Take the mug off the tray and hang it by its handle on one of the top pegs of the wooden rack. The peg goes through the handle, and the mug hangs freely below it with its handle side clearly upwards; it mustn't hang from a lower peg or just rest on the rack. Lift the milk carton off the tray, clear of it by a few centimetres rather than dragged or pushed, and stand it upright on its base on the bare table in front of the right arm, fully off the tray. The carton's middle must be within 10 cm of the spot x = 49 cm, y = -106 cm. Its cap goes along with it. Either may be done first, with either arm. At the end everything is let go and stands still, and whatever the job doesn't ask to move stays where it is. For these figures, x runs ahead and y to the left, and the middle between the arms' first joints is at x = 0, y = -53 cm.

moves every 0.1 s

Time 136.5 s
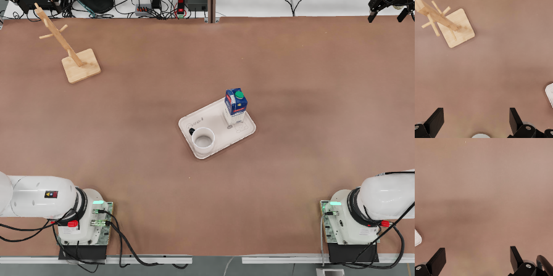C569 R638656407500600491600499499088e635593295 L379636400496600496600504503088e373591287

L504503498500499500460
L509507497499498500460
L518514493498496499460
L527520490498494498470
L543531484497491497486
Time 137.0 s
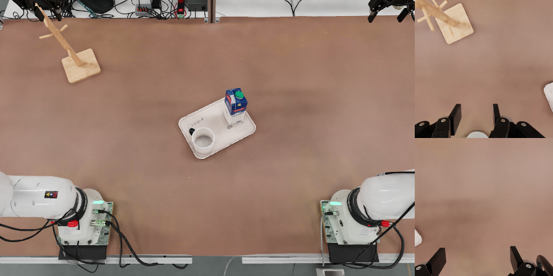C569 R638656407500600491600499499088e635593295 L382639399496600494600504505047e374591287

L556541479496489496494
L566548473496487496500
L571552468495486496500
L571552465495485496500
L569551464495485495500
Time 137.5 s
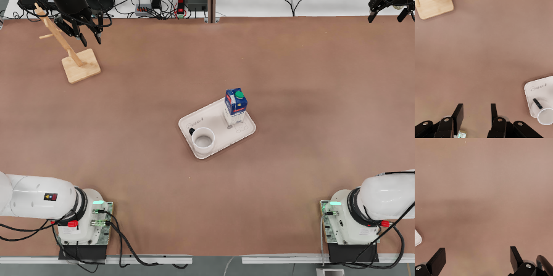C569 R638656407500600491600499499088e635593295 L409659391502599486598501522041e377591286

L567550464496484495500
L566550465496484495500
L566550465496484495500
L567550466495484496500
L568551468495484496500
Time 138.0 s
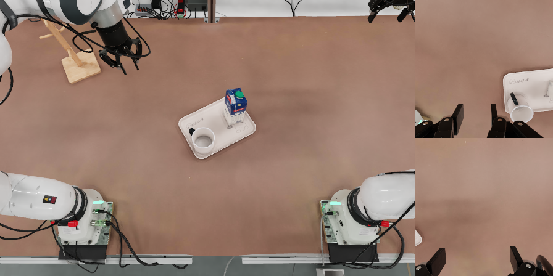C569 R638656407500600491600499499088e635593295 L434679379510598480592499540041e379591286

L569552470494484495500
L571553472494484495500
L571554473493484495500
L571554474493484495500
L572554474493484495500
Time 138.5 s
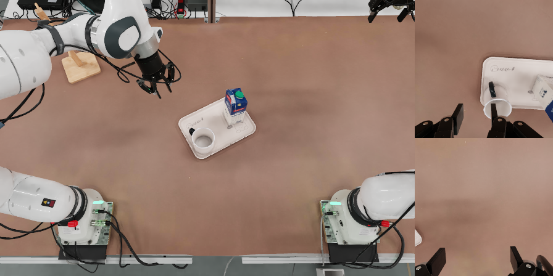C569 R638656407500600491600499499088e635593295 L458697369518596476584498555041e383592291

L571553475493484495500
L570553475493484495500
L566553475493486496500
L563553476493487496500
L555552478494489496500
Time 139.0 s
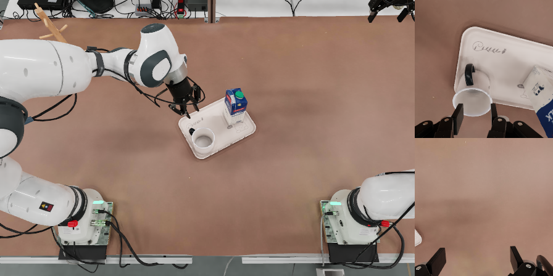C569 R638656407500600491600499499088e635593295 L484720357527592473572499570041e392598304

L550550480495490497500
L537540486497493497500
L528530490498495498500
L518515496498497498500
L512503500499497498500
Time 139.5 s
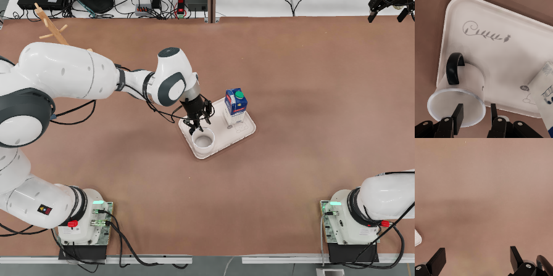C569 R638656407500600491600499499088e635593295 L494735351530591472568501573041e398604312

L510496503499498498500
L508494503
L508494502
L507495501
L506496501
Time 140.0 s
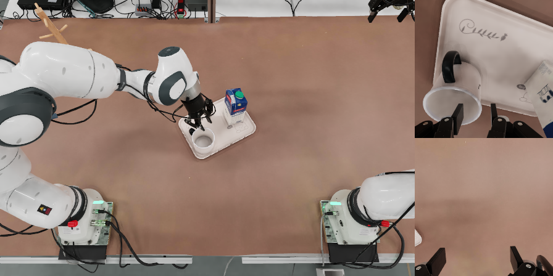C569 R638656407500600491600499499088e635593295 L495734352531591472567500574041e399604312

L504498500
L502499499
L501500498
L501501498
hold
